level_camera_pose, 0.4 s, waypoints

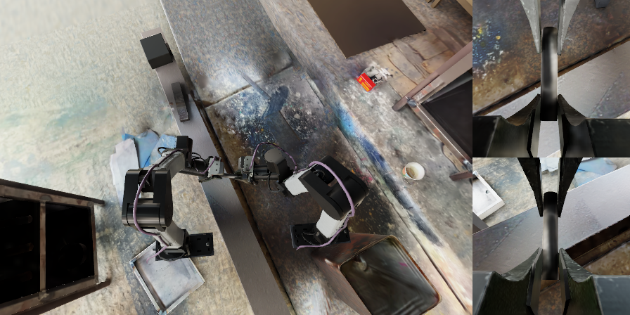R -12 870 205, -94 32 7, 7 0 100, 19. L -77 877 210, 84 54 -5, -6 0 -100, 19. Camera 1271, -1 95 31, 100 1 0
R497717301406532507507500600019 L481719302584554495494500400019

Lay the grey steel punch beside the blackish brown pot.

R497717301406533507508501600040 L481719302584555495494500400000
